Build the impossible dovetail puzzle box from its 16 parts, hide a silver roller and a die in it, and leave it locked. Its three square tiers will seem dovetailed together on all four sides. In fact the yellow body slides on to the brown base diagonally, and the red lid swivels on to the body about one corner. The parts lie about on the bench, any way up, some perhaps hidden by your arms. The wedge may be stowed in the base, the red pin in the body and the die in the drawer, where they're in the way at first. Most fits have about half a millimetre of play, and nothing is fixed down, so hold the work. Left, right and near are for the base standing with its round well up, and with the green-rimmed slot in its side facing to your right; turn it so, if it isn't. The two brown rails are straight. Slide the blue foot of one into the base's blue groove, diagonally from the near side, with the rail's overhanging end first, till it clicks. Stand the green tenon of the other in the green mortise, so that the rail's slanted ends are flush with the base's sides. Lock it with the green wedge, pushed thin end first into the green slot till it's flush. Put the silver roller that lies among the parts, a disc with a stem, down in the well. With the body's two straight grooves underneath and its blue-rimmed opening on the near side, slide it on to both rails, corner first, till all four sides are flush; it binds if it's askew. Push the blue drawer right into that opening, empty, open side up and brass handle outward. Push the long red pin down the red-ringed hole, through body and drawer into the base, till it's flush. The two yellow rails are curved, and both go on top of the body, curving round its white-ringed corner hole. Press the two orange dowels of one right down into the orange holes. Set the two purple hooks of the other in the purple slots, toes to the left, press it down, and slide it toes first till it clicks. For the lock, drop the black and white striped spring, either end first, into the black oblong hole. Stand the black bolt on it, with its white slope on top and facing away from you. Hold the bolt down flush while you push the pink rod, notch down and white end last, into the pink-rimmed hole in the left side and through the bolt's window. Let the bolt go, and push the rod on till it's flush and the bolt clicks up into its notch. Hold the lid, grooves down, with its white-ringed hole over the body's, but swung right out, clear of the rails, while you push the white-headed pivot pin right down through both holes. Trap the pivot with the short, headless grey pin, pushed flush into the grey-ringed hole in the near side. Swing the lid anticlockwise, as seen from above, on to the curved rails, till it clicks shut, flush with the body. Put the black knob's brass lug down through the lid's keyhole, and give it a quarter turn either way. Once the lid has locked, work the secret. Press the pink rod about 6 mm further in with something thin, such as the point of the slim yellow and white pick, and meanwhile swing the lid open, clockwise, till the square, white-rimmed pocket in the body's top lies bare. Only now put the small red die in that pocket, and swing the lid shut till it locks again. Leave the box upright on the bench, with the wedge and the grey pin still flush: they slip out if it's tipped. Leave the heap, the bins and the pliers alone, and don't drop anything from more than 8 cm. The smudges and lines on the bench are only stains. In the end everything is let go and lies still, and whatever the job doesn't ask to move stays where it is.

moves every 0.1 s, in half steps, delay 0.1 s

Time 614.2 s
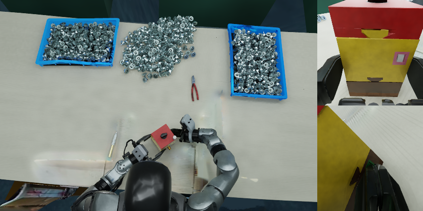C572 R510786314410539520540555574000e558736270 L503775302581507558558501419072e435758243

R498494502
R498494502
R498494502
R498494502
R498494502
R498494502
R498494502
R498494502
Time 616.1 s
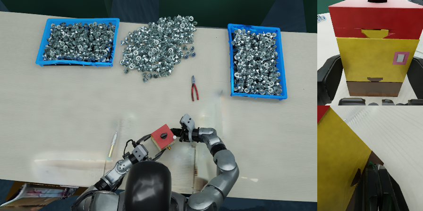C572 R510786314410539519539554575000e558736271 L503775302581507558558501419072e435758243

R489500491
R491500491
R491500491
R491500491
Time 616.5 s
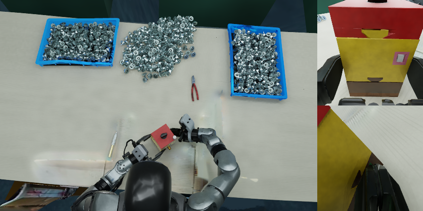C572 R509785315411540521541552575000e558735270 L503775302581507558559501419072e435758243

R491500491
R491500491
R500500500500500500500
hold
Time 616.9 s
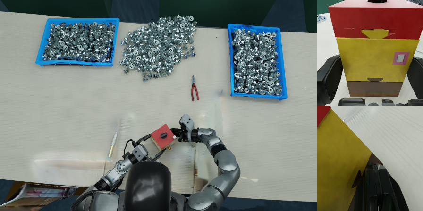C572 R509785315411540521541552575000e558735270 L503775302581507558559501419072e435757243

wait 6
R508498501
R514498503
R520498502
R518500504
R519500508
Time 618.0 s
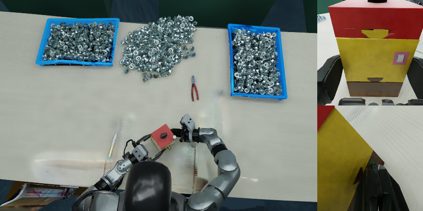C572 R510785314410539519539553575000e558735270 L503775302581507558559501419072e435757243

R523500510
R525500512502506496500
R527498512502506496500
R525498512502506498500
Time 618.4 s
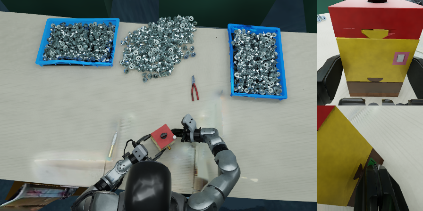C572 R512785313409538518538554575000e559735270 L503775302581507558559501419072e435757243

R521500512502506498500
R517500513504506496500
R511502509504504496500
R511500509502504496500
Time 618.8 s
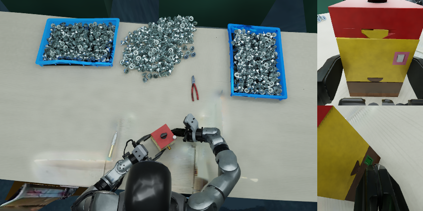C572 R513785314410539518538554575000e559735270 L503775302581507558559501419072e435757243

R511502509502506498500
R511502509502506498500
R511500511502506498500
R511500511
R511500509
R509500509
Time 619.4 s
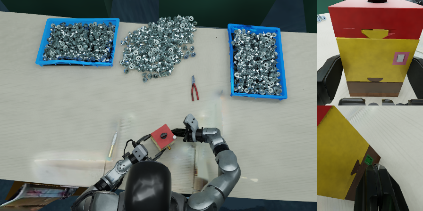C572 R513785314410539519538554575000e559735270 L503775302581507558559501419072e435757243

R509500509
R509500509502504496500
R511500509502504496500
R511500509502504496500
R511500511502506496500
R511500511504506496500
R511500511504504496500
R513500511504504496500
R513500511502506498500
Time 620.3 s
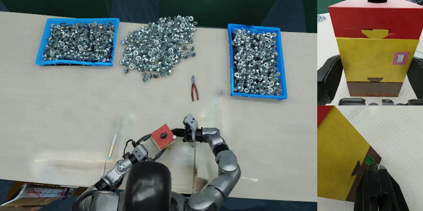C572 R513785314410538518538554575000e559735270 L503775302581507558559501419072e435757243

R511500511502506498500
R511500511502504498500
R511500509502504496500
R509500509502504496500
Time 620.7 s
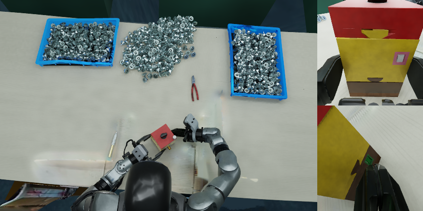C572 R513785314409538518538554575000e559735270 L503775302581507558559501419072e435757243

R511500511504506496500
R511500511504506496500
R511500511504506498500
R513500509502506498500
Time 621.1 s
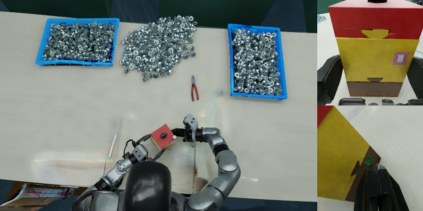C572 R513785314409538518538554575000e559735270 L503775302581507558559501419072e435757243

R513502511502506496500
R511500509502504496500
R513502509502504496500
R513500511502506496500 L500500500500500500514
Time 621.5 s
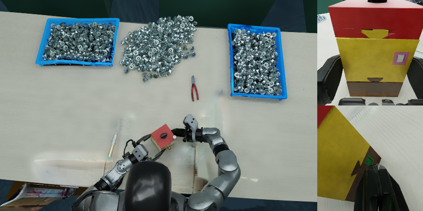C572 R513785314409538518538554575000e559735270 L503775302581507558559501419072e435758243

R513500511502506496500 L500500500500500500510
R511500511502506496500 L500502500498500500506
R511500511502504496500
R513500511502504496500
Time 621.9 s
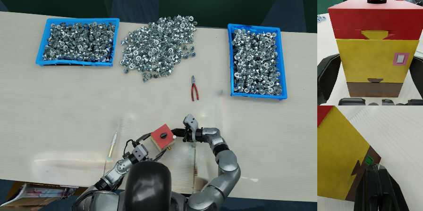C572 R513785314410539518538554575000e559735270 L503775302581507558559501419081e435757243

R513500511502504496500
R532480499510506501500 L481500488
R553458488518506504500 L464498473
R566428474535504505500 L449492466
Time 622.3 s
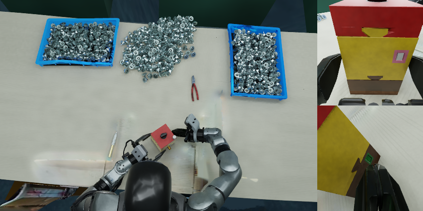C572 R516783313410538520539552576000e561734268 L501775301581508559559501419081e434757242

R561410467547502504500 L449486468
R559400461556500497500 L444474483500498500500
R557398459559496491500 L437464495498498504500
R555396457561490481500 L427448514495498510500
